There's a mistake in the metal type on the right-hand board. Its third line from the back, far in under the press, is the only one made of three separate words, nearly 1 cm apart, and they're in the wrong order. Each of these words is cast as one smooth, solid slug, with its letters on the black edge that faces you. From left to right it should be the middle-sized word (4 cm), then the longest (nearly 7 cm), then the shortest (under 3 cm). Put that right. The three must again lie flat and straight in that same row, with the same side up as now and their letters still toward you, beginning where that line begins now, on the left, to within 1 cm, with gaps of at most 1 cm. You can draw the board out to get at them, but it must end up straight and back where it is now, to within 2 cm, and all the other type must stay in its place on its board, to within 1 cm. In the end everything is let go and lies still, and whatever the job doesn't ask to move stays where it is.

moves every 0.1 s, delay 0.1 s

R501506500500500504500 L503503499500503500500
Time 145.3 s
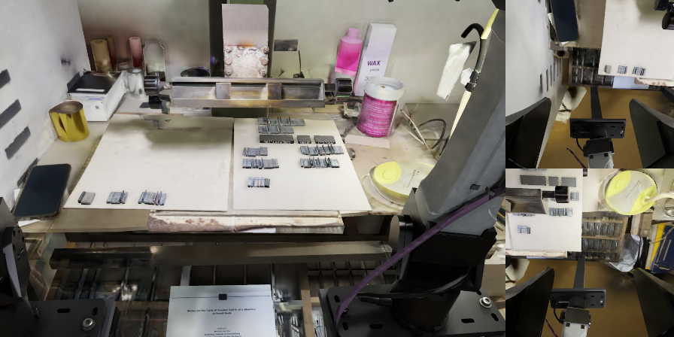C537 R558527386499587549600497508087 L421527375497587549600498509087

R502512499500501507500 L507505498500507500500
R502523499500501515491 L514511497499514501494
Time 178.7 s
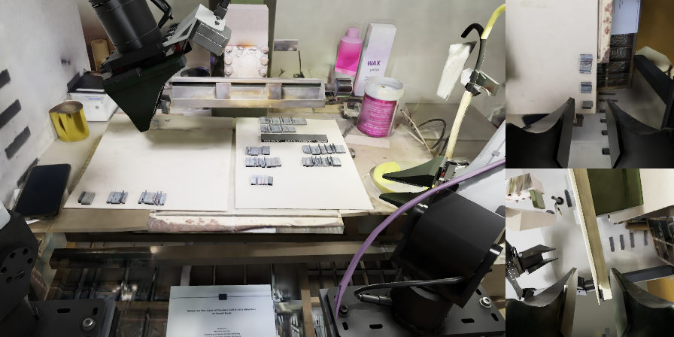C537 R563604381416513553502598479035 L469565363537593499500499400034

hold
hold
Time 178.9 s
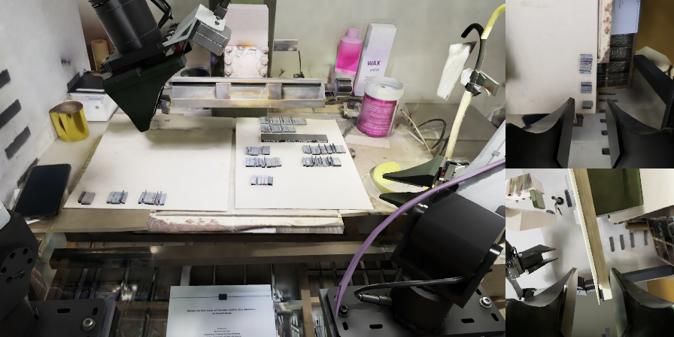C537 R563604381416513553502598479035 L469565363537593499500499400034

hold
hold
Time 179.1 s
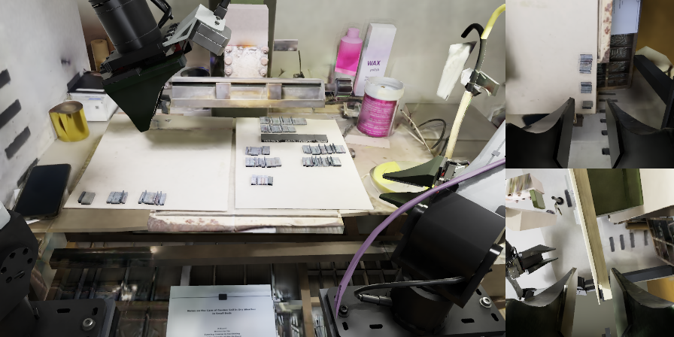C537 R563604381416513553502598479035 L469565363537593499500499400034

hold
hold
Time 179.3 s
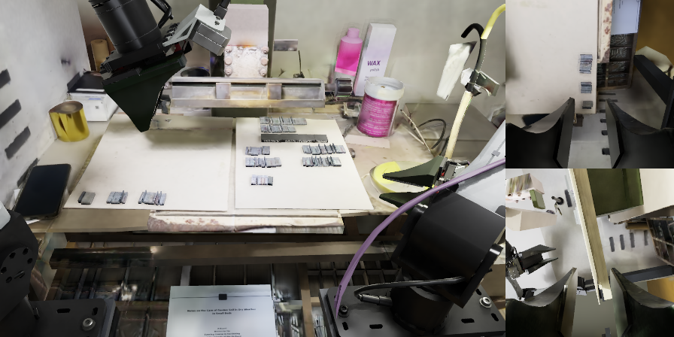C537 R563604381416513553502598479035 L469565363537593499500499400034

hold
hold
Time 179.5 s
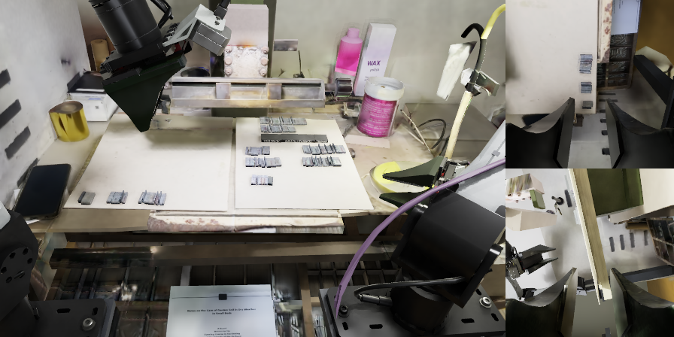C537 R563604381416513553502598479035 L469565363537593499500499400034

hold
hold
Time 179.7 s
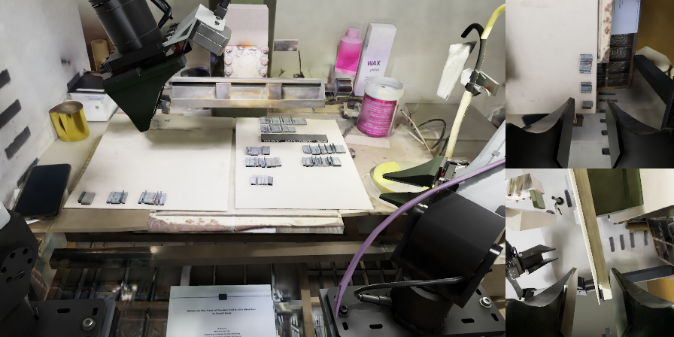C537 R563604381416513553502598479035 L469565363537593499500499400034

hold
hold
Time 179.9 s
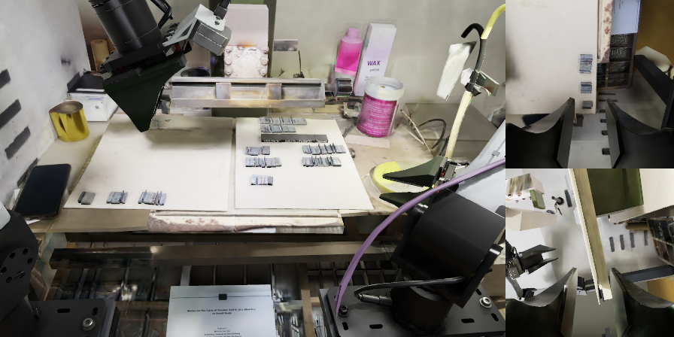C537 R563604381416513553502598479035 L469565363537593499500499400034

done
